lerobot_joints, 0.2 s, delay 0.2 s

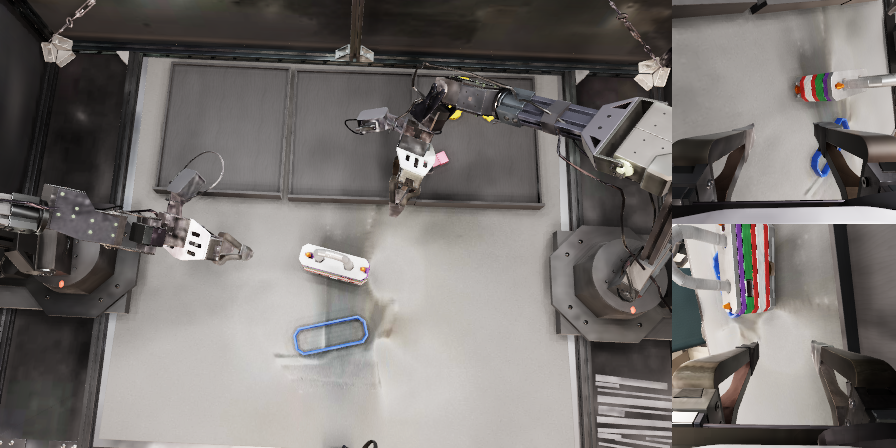R joints -38 21 15 45 73 -43, 111 -82 85, -66 30 -69, 68 -15 -71, 43. L joints 5 -26 73 20 -3 -88, 16 185 81, 2 -73 -69, -28 -66 69, 48. Camera -164 10 1061, 23 1 -97, 5 -100 0
{"right_j1.pos": -37.7, "right_j2.pos": 20.7, "right_j3.pos": 14.8, "right_j4.pos": 45.5, "right_j5.pos": 73.2, "right_j6.pos": -43.0, "right_grip.pos": 84, "left_j1.pos": 4.8, "left_j2.pos": -26.0, "left_j3.pos": 73.4, "left_j4.pos": 20.2, "left_j5.pos": -2.8, "left_j6.pos": -88.1, "left_grip.pos": 94}

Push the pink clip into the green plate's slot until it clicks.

{"right_j1.pos": -39.3, "right_j2.pos": 18.1, "right_j3.pos": 16.7, "right_j4.pos": 43.2, "right_j5.pos": 70.6, "right_j6.pos": -30.2, "right_grip.pos": 86, "left_j1.pos": 7.4, "left_j2.pos": -19.6, "left_j3.pos": 74.3, "left_j4.pos": 20.2, "left_j5.pos": -14.6, "left_j6.pos": -72.7, "left_grip.pos": 94}
